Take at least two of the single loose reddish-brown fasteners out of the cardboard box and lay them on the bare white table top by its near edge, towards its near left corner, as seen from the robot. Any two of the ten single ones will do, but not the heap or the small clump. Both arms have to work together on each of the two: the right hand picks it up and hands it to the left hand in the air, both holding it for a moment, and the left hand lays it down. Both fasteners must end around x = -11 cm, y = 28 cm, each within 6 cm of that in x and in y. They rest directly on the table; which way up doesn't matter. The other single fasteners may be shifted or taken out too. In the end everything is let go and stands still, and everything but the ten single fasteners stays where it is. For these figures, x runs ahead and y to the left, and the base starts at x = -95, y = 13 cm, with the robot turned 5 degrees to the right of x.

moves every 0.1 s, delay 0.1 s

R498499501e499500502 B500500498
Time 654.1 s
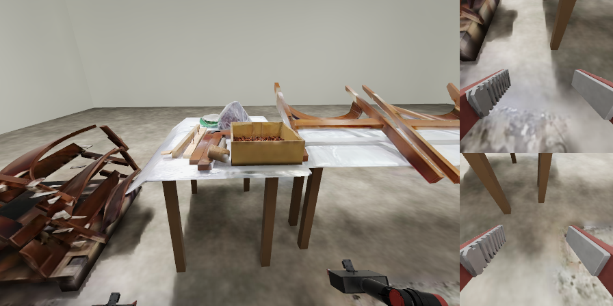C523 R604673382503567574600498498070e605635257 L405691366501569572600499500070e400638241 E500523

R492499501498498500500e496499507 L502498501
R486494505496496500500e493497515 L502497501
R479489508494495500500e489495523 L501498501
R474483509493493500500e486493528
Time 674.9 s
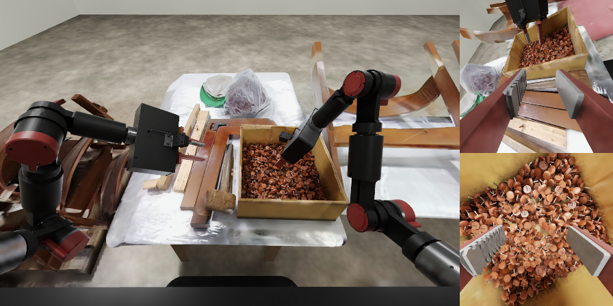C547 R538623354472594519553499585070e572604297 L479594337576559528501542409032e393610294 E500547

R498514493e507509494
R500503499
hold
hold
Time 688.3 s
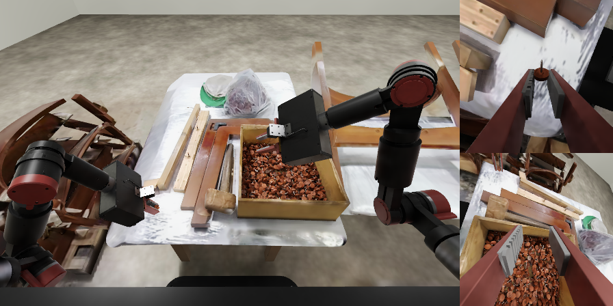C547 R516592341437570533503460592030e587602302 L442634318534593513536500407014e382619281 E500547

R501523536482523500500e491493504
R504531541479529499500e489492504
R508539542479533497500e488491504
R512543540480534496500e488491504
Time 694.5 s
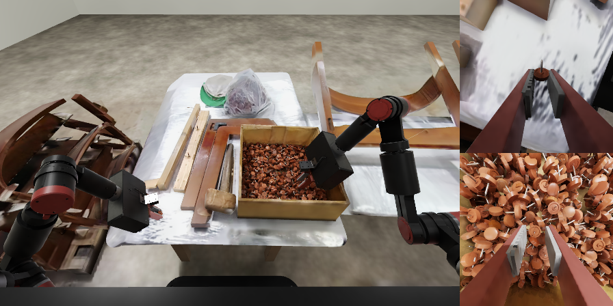C547 R555637341466594501500499600021e604613295 L444645319534593513536500407014e382625275 E500547

hold
hold
R499500499500500500491 L500500500500500499514
R499500499500500500491 L500500500500500499511
R499500499500500500483 L500500500500500500514
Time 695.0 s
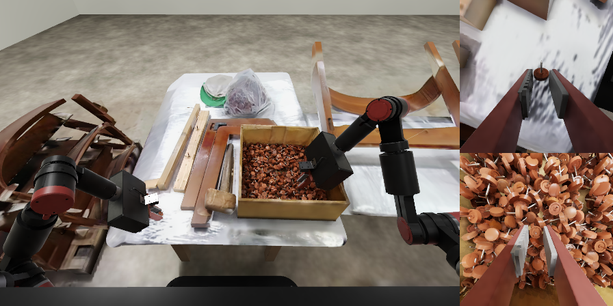C547 R555637341466594501500499600015e604613295 L444645319535593513535500406022e382625275 E500547

R500500499500500500487 L500499500500500500507
R500500500500500500495
hold
hold
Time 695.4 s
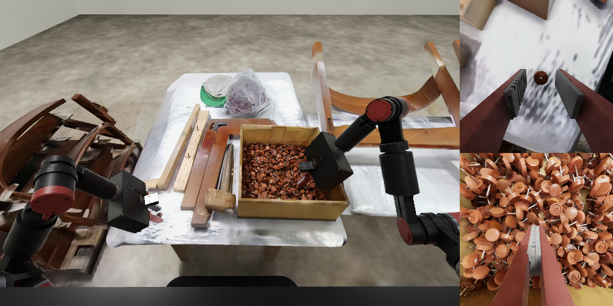C547 R555637341466594501500499600000e604613295 L444645319535593513535500406032e381625275 E500547

hold
R500495500 L500494500
R500490500 L500488500
R500491500 L500489500
R500491500 L500489500
R499490500 L500487500
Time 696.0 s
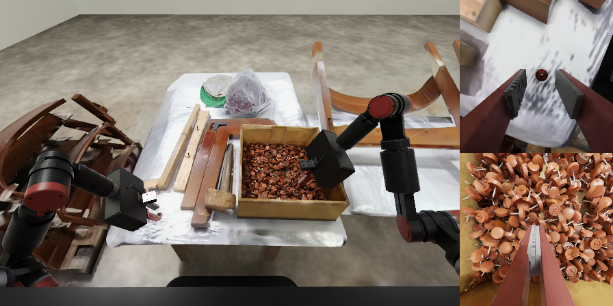C547 R555635341467594500500500600000e603612296 L443643319534593513536500407032e382624277 E500547

R499492500 L500489501
R500496500 L500495501
Re495501500
Re495501499
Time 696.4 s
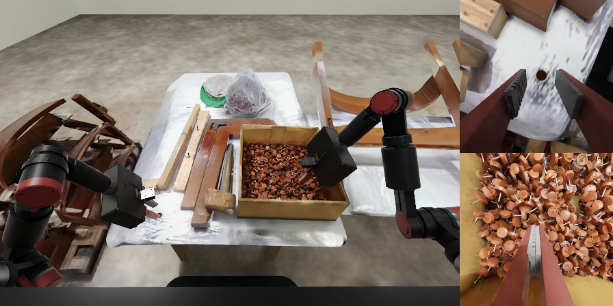C547 R555631341466594501500499600000e603611297 L443639319534593513536500407032e383622280 E500547

hold
hold
R488491505504499503500e497498502
R459468515514499509500e489494506
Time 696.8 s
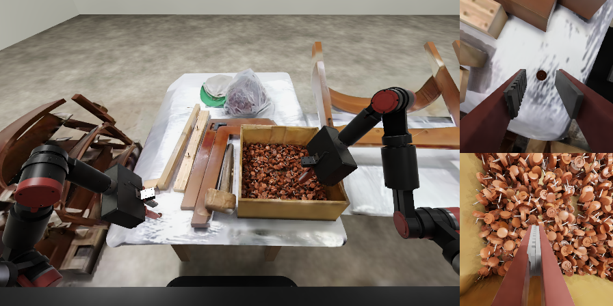C547 R555631341466594501501499600000e601611297 L443639319534593513536500407032e383622280 E500547

R428440518524497516500e480490510
R413421507528495521500e476488511
R420422492524494521500e478488509
R447446487515494514500e485491506
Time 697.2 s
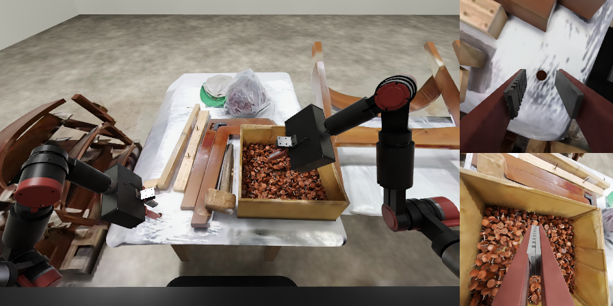C547 R529609346447581525500470595000e595608300 L443639319534593513536500407032e383622280 E500547

R479478493506497505500e493496503
R496495499
hold
hold
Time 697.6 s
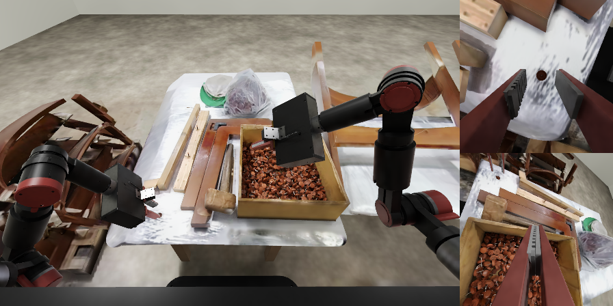C547 R515595342436569533500457590000e591605302 L443639319534593513536500407032e383622280 E500547

hold
L509496505502502498500e504499504
L534485518506507493500e516496512
L564469532512512487500e531491523
L586452540517516483500e542486529
L597437540520518482500e548479532
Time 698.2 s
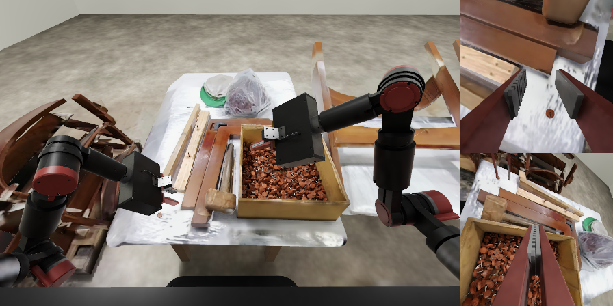C547 R515595342436569533500457590000e591605302 L462630329549585519523509403032e392619286 E500547

L599428533522518483500e550474531
L589429523522516485500e546473525
L570440513519513488500e536477517
L542461506512508493500e522484510
